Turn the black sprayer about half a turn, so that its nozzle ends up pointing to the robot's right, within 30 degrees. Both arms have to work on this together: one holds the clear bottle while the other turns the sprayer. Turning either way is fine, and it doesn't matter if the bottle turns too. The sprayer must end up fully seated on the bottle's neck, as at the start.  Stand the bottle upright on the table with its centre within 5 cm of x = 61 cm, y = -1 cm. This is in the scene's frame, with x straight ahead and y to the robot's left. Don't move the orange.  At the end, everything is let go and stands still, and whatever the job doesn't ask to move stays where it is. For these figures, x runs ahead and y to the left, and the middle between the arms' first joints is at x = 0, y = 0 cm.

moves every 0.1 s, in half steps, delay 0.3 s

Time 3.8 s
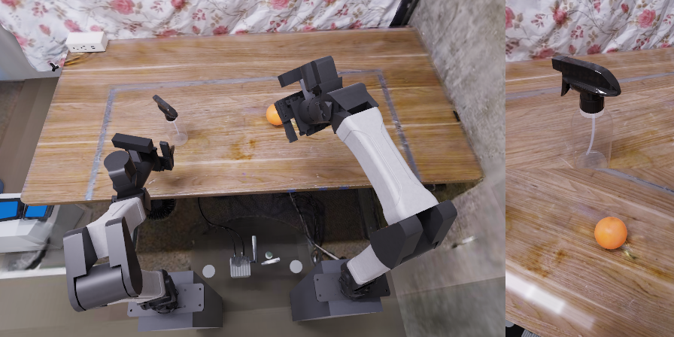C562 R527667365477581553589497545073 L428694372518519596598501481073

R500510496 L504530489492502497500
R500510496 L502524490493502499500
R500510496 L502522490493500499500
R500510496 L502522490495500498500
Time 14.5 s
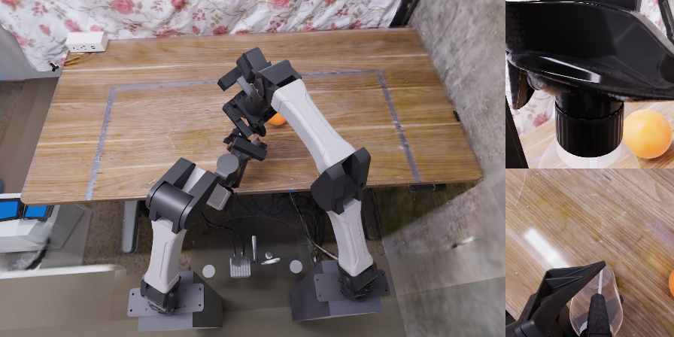C562 R497682376468590528569503572073 L491700391531489595588542476058

R507494506
R507494506
R509494505
R509494505
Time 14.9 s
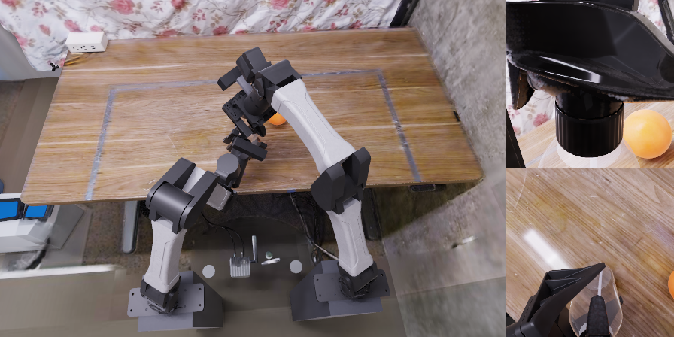C562 R496681376467590529569502572073 L491700391531489595588542476058

R509494505
R509494505
R509494505
R509494505
R508494503
R505494502
R505494502
R505494502
R505494502
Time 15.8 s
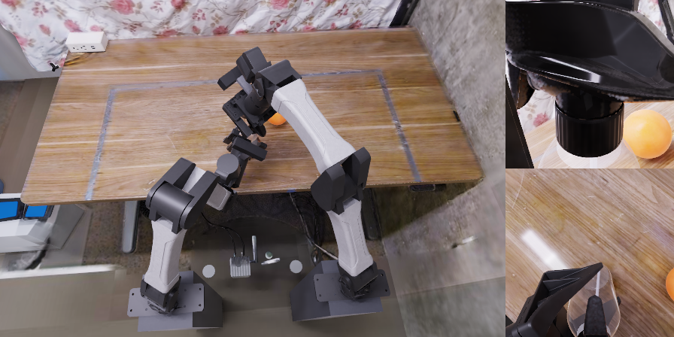C562 R497682376468590529570501572073 L491700391531489595588542476058

R505494502
R505494502
R504494500
R503494501
R505494502
R505494502
R504494500
R504494500
R505494502
R504494500502500499460
R505494502502500499460
R505494502503500501460
R504494500502500499462
R503494501501500502471
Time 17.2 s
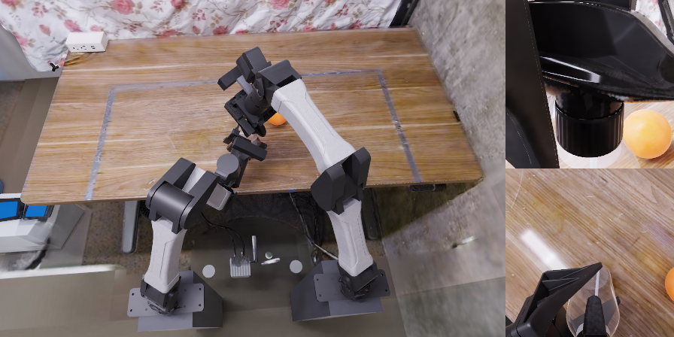C562 R497682377468590529570501572049 L491700391531489595588542476058

R503494501501500502472
R502494499501500502472
R503494501501500502472
R503494501485540516490
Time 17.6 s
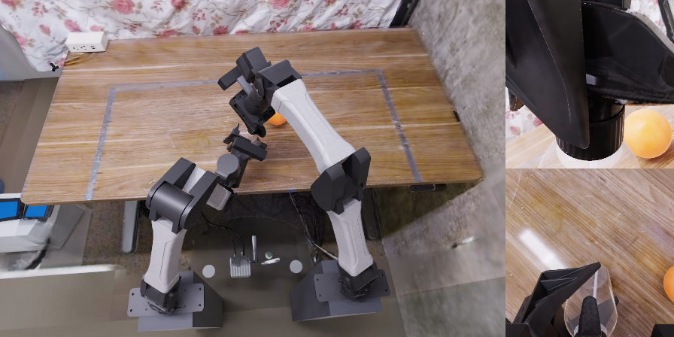C562 R497682377469590530570500571029 L491700391531489595588542476058

R503494501472580529490
R500494500460612541490
R500494500452630549490
R499496498448640553490
R499492494444644555490
R498484492445644557490 L498490501
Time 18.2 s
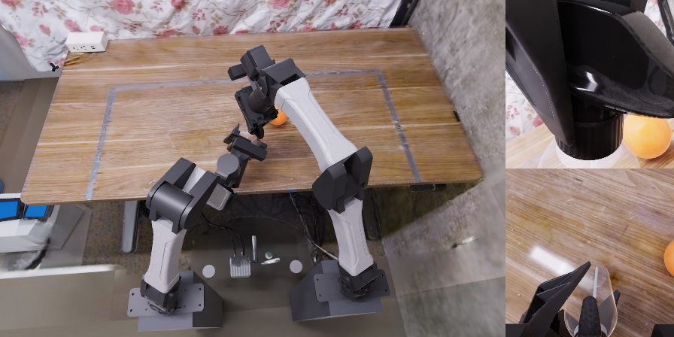C562 R497682377470590531589515543028 L492700391531489595588542476058

R500478491445646557490 L496488502
R499478489442646556490 L496488502
R500478491441646557490 L495488503
R500480491441646557490 L495488503
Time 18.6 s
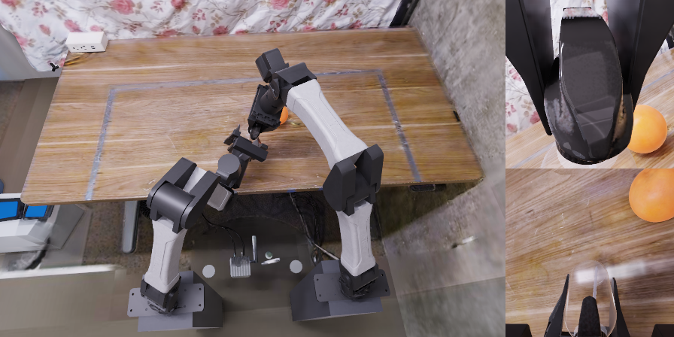C562 R497684378469590531588539473028 L492701391532491594587542475059

R504480494441648559490 L495488503
R505480496457610545490 L496490502504498500509
R504480498472570529490 L495490503
R505482497484538517490 L494490501
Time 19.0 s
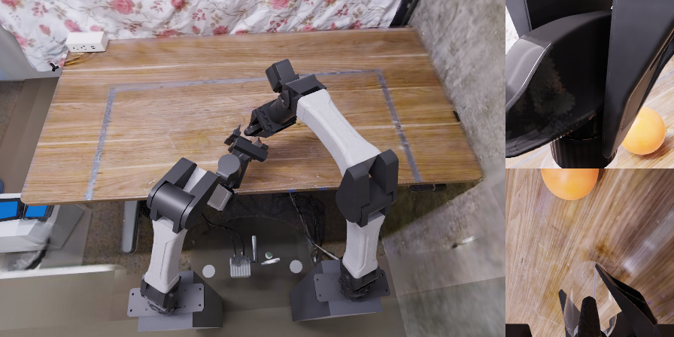C562 R497683377469590531538542417028 L493701391532491594587541474060

R506486493489520510490 L492492502
R506486490493512508490 L494492501
R506486488494508507490 L495492503
R506488488494506505490 L496492502
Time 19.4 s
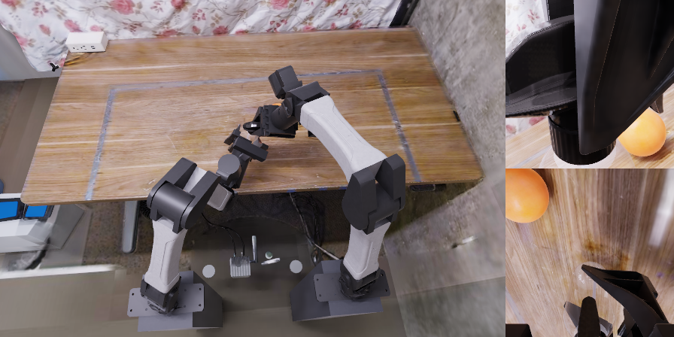C562 R497683378469590531501533406028 L493701391532490594588541475060

R505488487495506504490 L496492502
R505486487495504504490 L496492502
R505488487495504504490 L495492503
R505488487495504504490 L496492502
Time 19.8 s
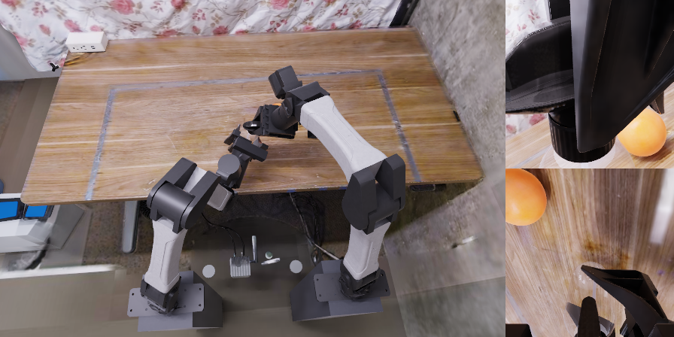C562 R497683378469590531498532405028 L492701391532490594588541475060

R505488487495504504490 L498494501
R505488487497502504490 L498494501
R505488487 L496494502
R505488487 L496494502
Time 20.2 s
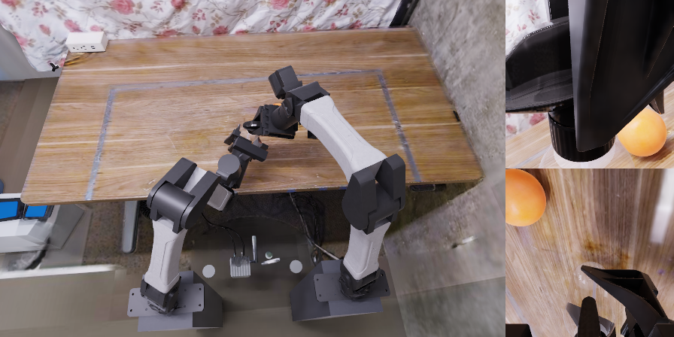C562 R497683379469590531497532405028 L492701391532490594588541475060

R505488487 L498494501
R507488486 L498494501
R505488487 L500494500
R505492487
R503494488
R503496488
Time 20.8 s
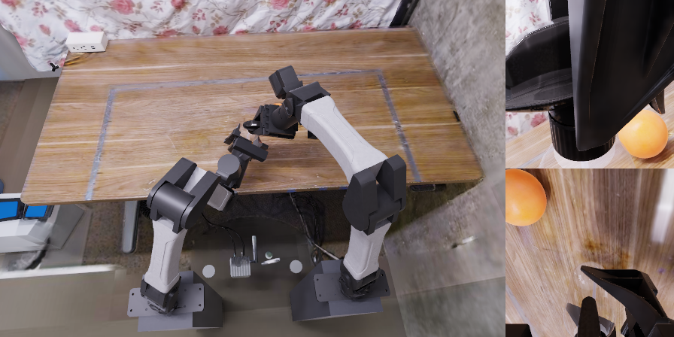C562 R497682378469590532496532405028 L492700391532489594588541475060

R503496488
R503496488
R503496488
R503496488
R503496488496500502528
R502496486496498502528
R501496488496498502527
R501498493496498502507
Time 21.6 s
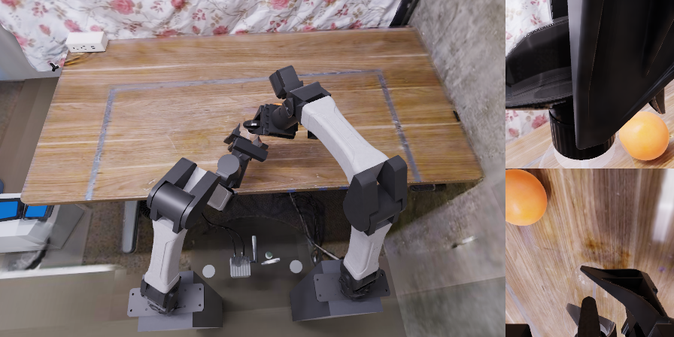C562 R497682378469589532496532405028 L492699391532488594588542476060

R502502495
R502502495
R503502496
R504502498
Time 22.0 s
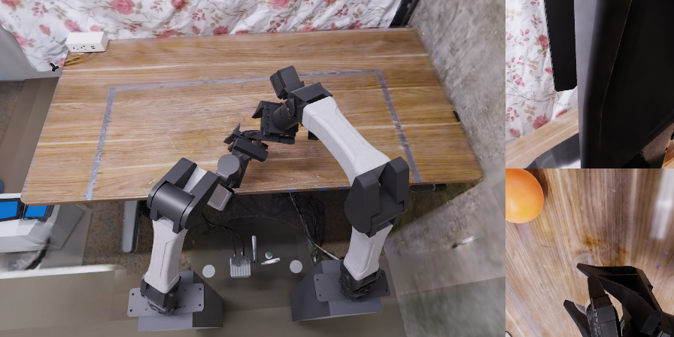C562 R497681377467589531496531405057 L492699391531488594587542476059

R504502498
R515476489
R524450480
R525442479
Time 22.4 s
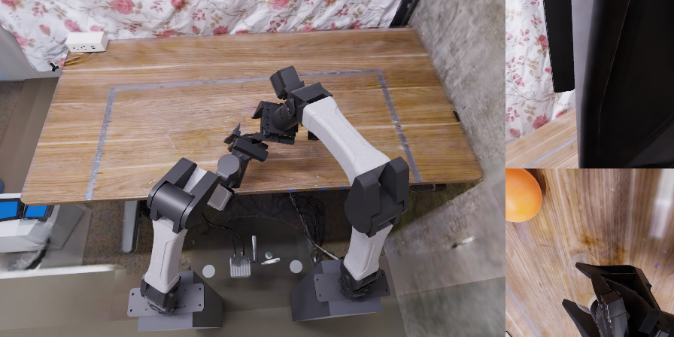C562 R497681377467589531496531405057 L492699391531488594587542476059

R528420480504500500500
R531412477507498501500
R530424475
R528432476 L498504523496500495500
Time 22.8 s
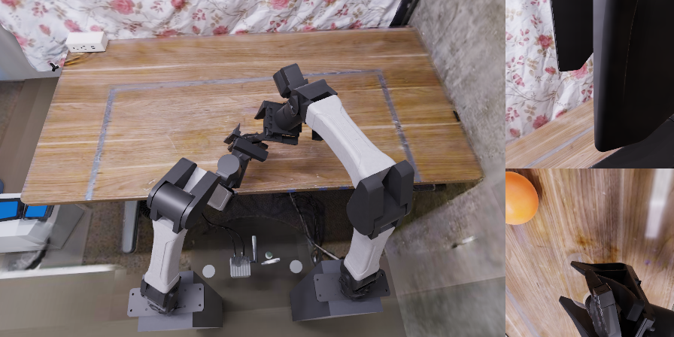C562 R499677374467590529495529404057 L492699391531488594587542476059

R526444476 L496502548491500491500
R518464482 L495504573487500486500
R514480487 L490516587482502484500
R509490491 L495540587475504485500
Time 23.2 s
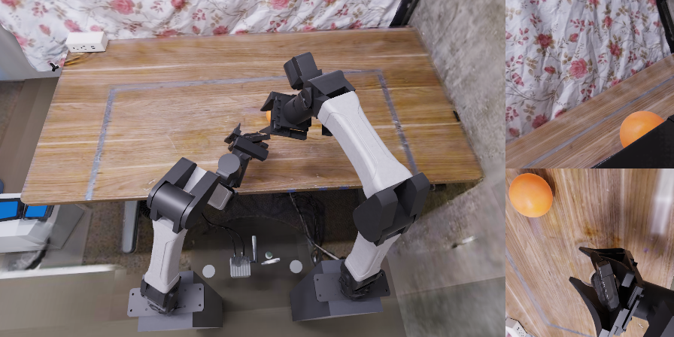C562 R503665371466588532493532405056 L493699393531489594588541476059

R507492497 L502566583466508485500
R504490500504496498500 L506578579463510482500
R505490502504496498500 L506580577460510481500
R504488503504496500500 L503590576458510478500
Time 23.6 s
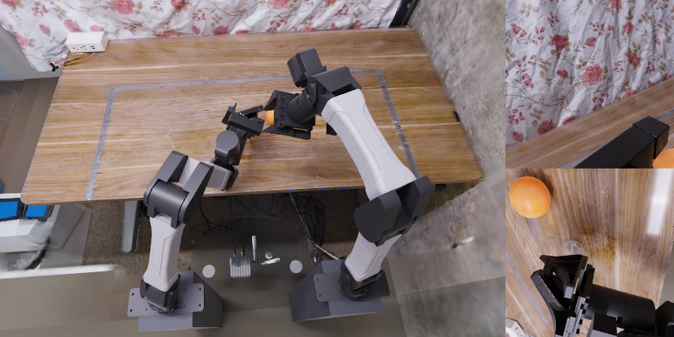C562 R504662369467589530493530405056 L490692408526487596592532479059

R504488503506496499500 L503598572456508477500
R504488503505496497500 L505600553457508480500
R504490503505496497500 L506608537458508482500
R504492503504496498500 L508614525459510484500
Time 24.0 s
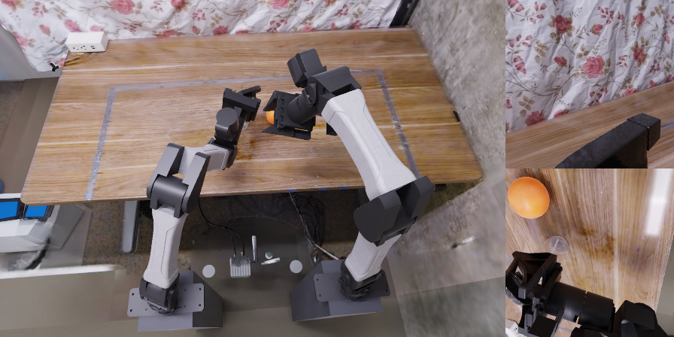C562 R504663369467589530494530405056 L489693422526494596595518476059

R504492503504496498500 L509614514464510488500
R504490503504496498500 L505620506467508496500
R504490503504496498500 L503622501471506500500
R504492503504496498500 L502608504479506501500
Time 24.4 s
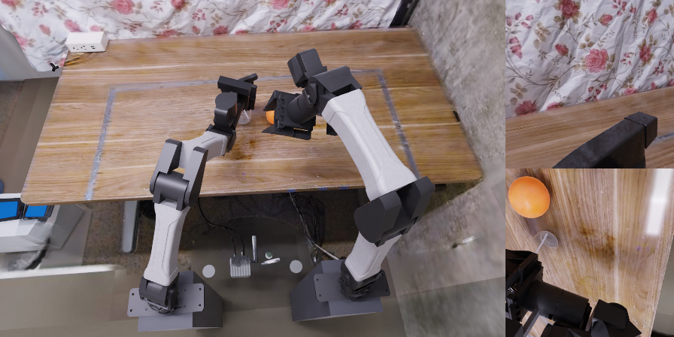C562 R504662369467589530493530405056 L489694431527499596596505474059

R504490503504496498500 L499594503483506501500
R504490503504496498500 L496584502486504502500
R504490505505496497500 L498574501489504501500
R504490505505496497500 L497568499490504502500
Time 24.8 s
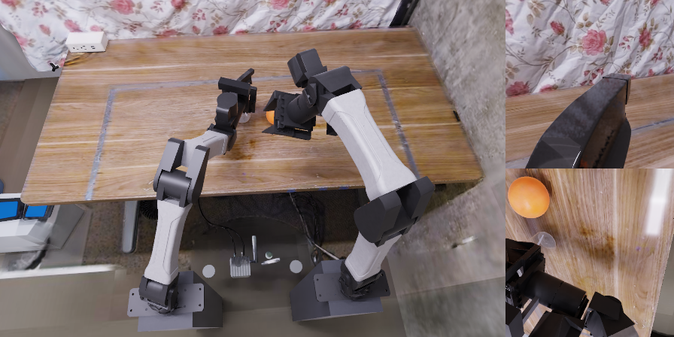C562 R504662369467589530494530405056 L490703432528506596596501472059

R504490505505496497500 L497564499490504502500
R504490505505496497500 L498560496490504502500
R504490505505496497500 L498560496490504502500
R504490505 L498560496490504502500
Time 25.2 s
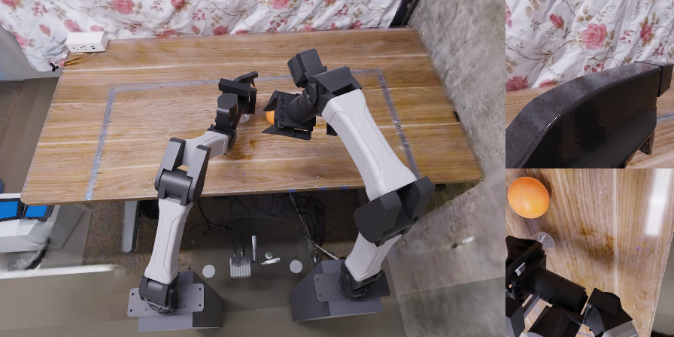C562 R504662369467589530494530405056 L490705433528507596596501472059

R504494505 L496560497490504502500
R504500503 L498560496490504502500
R503504501 L497558495490504502500
R503504501 L497558495490504502500
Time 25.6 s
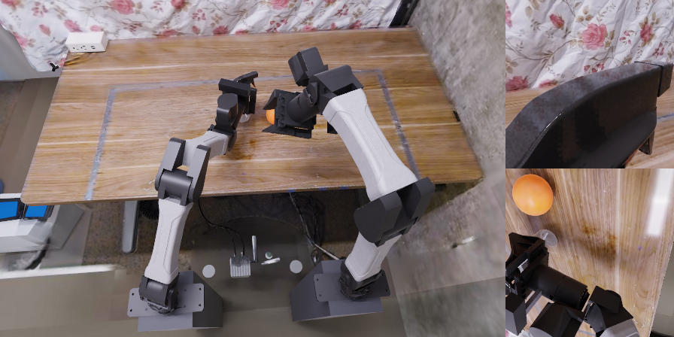C562 R504661369466589531495532405056 L490705433528507596596501472059

R501504502 L497558495490504502500
R501504502 L497558495490504502500
R501504502 L497558495490504502500
R501504502 L497558495490504502500
R501504502 L497558493490502502500
R501504502 L498554492488502503500
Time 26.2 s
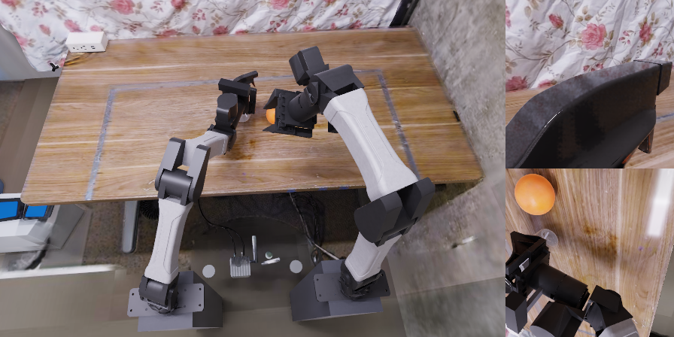C562 R505661369466589532496532405056 L490705433529507596596501471059

R501504502 L498544492490502502500
R501504502 L498538492490502502500
R501504502 L499538494492502502500
R501504502 L499540494490502502500
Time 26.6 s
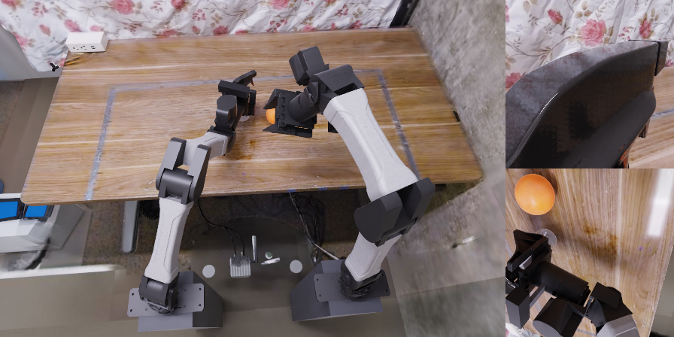C562 R505661369466589532496532405056 L490707433529507595596501471059

L498538492490502502500
L499538494492502502500
L498538492490502502500
L499538494490502502500
L499538494490502502500
L499538494490502502500
L499538494492502502500
L498538492492502502500
L499538494492502502500
L498512496496500500506
L500484500500500500500
L498462501
L500442500
L505438502500508500500
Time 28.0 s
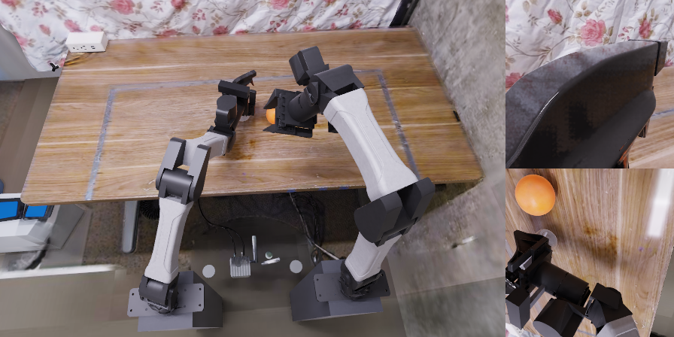C562 R505661369467589532496532405056 L490707433529507595596501471059

L510436502502518499500
L520450504505534497500
L528464507507544497500
L525464506510538498500
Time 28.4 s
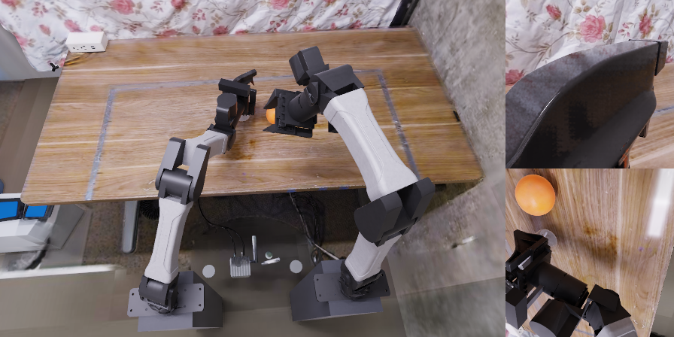C562 R505661369467589532496532405056 L490708434530511595595500469059

L531480505510542498500
L538502500506544499500
L535506499507540501500
L527506496507534501500
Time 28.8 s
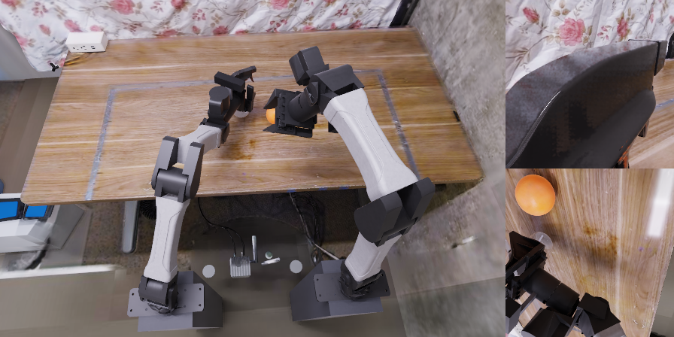C562 R505661369467589532496532405056 L491705435545510589589498455059

L522498496507528501500
L519506498508524503500
L516506497506520504500
L512510497506516504500
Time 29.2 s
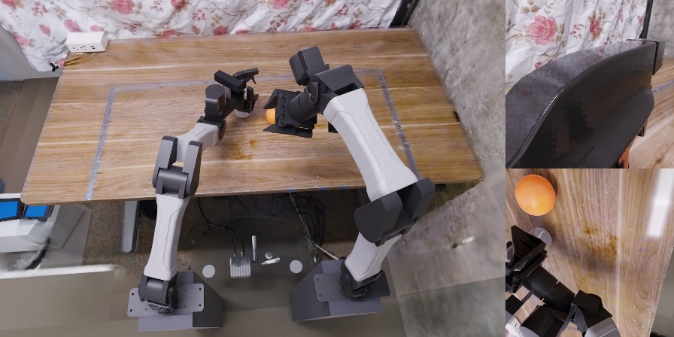C562 R505661369467589532496532405056 L495707436559509580580497441059

L509514496504512503500
L507510497504508503500
L507506497502506504500
L505506497502504504500
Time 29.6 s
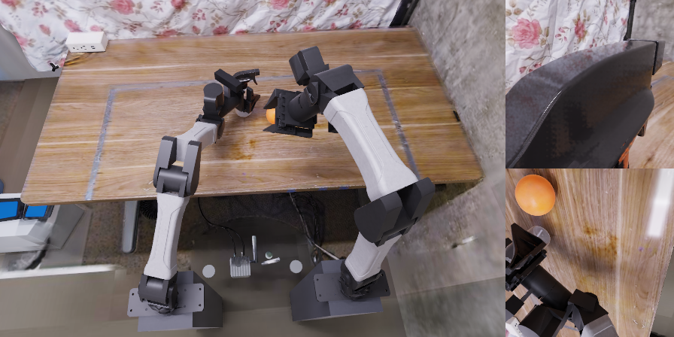C562 R505661369467589532496532405056 L497707436566507575575498434059

L505506497502504504500
L505506497
L505506497
L505506497
L505506497
L504506498
L502506499
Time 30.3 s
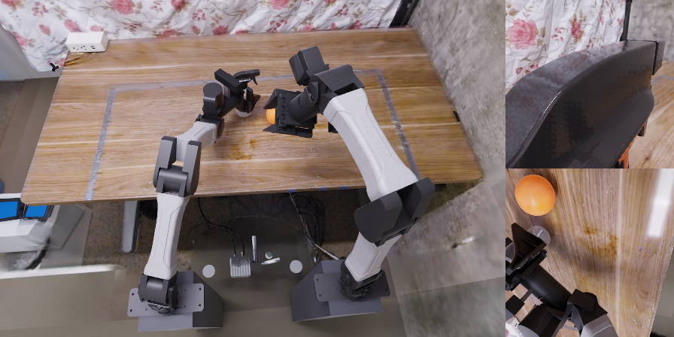C562 R505661369467589532496532405056 L497707436567507574574498433059

L502506499
L502506499
L502506499
L502506499
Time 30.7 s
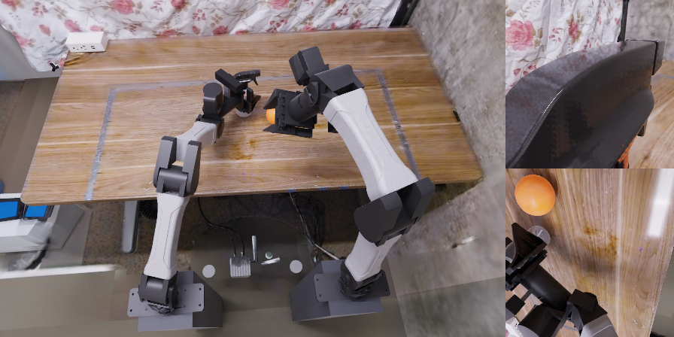C562 R505661369467589532496532405056 L497707436568507573573499432059

L502506499
L500506500
L500506500
L498504501
L500506500
L498506501
L500506500
L498506501
L498506501
L500506500
L500506500
L499506498
L497506499
L497502499498500501514
L497498499
L500496500500500500510
L502488499
L501480502
L501476502506500499500
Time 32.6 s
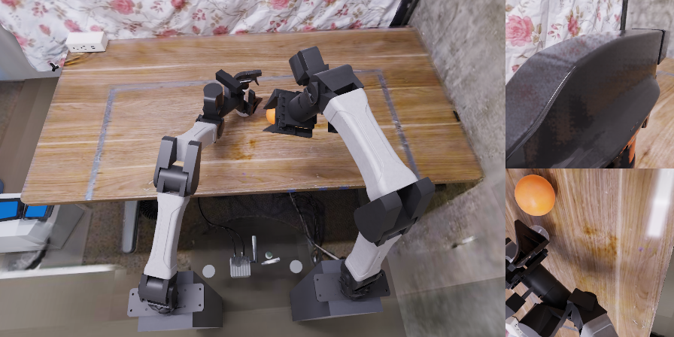C562 R505661369467589532496532405056 L497709435568509573573498432074

L501476502506500499500
L489468490506500499500
L477460480506500499500
L461450459506500499500
L445414449512498497500
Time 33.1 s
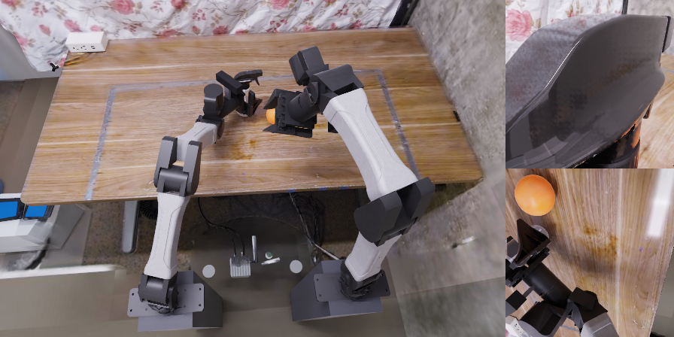C562 R505661369467589532496532405056 L497710435568510573573498432074

L452376469524498495500
L449358471530498493500
L449362467531500494500
L448376451526500494500
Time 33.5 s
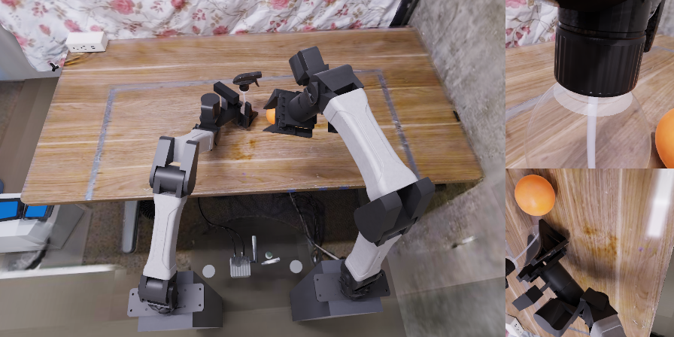C562 R505661369467589532496532405056 L492719427568519571573492432074

L460384466526500494500
L465386472529500495500
L470394474527502496500
L471400472525502497500
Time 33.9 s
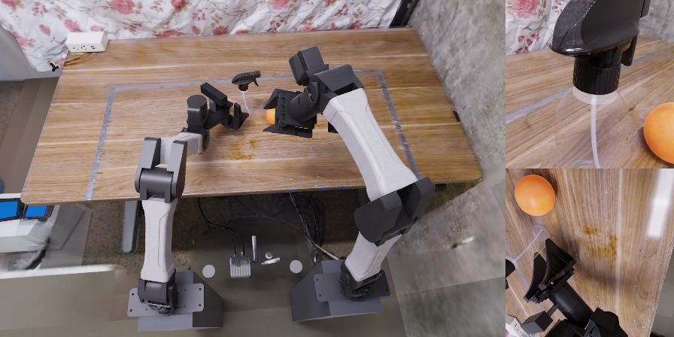C562 R505661369467589532496532405056 L484712420567518572574492433074

L472400478525500497500
L474402483527500496500
L480404485527500496500
L483406488525500497500
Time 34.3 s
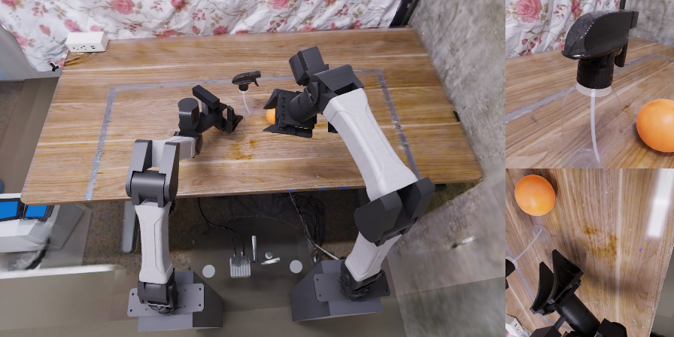C562 R505661369467589532496532405056 L480709415568517572573492432074

L483408488525500497500
L483408488526500499500
L481408487526500499500
L485412492525500497500
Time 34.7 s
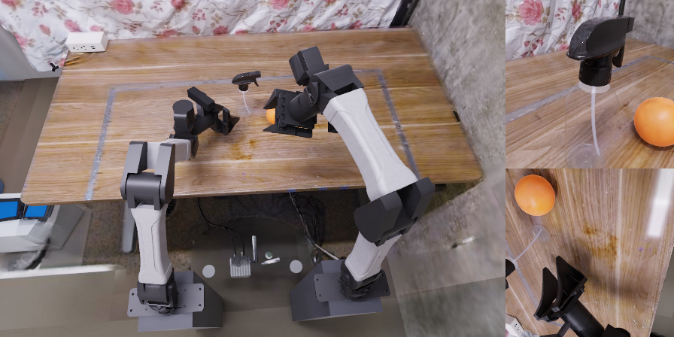C562 R505661369467589532496532405056 L478708413568516572573492432074

L489412496525500497500
L493416499523498498500
L495418498523498498500
L495418498523498498500
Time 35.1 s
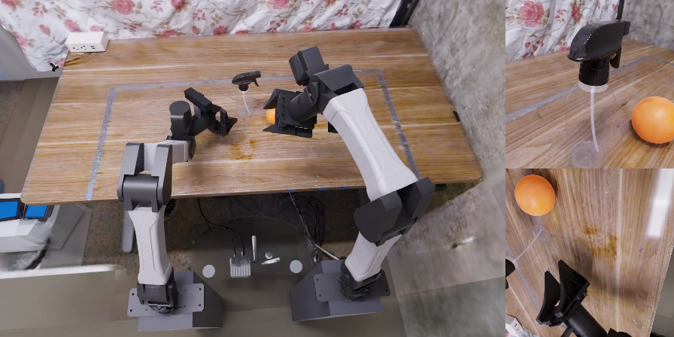C562 R505661369467589532496532405056 L476707411568515571573493432074

L493418499523498498500
L493416499523498498500
L493416499523498498500
L493416499523498498500
L493418499523498498500
L493418499523498498500
L495422503523498498500
L493430503520498500500
L495438503517498499500
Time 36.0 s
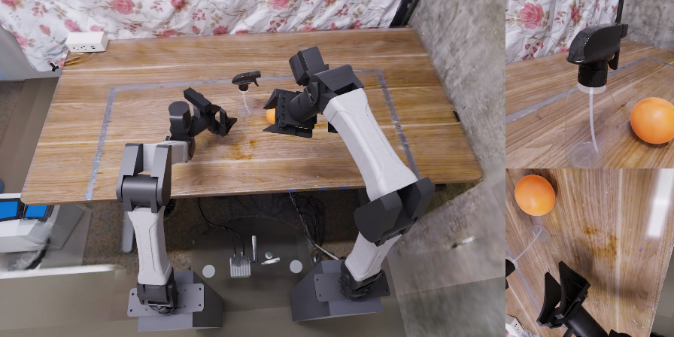C562 R505661369467589532496532405056 L476706411568514572573493432074

L494440501517498499500
L494440501517498499500
L494440501517498499500
L494440501517498499500
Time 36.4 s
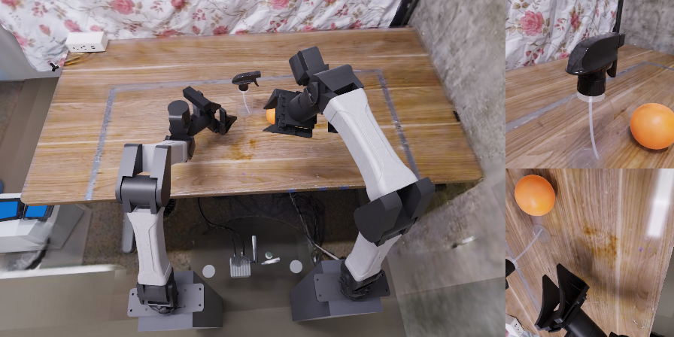C562 R505661369467589532496532405056 L476704411568513572573495432074

L495440503517498499500
L495444504515498499500
L495460504511498499500
L496480502506500499500
L496490502
L496490502
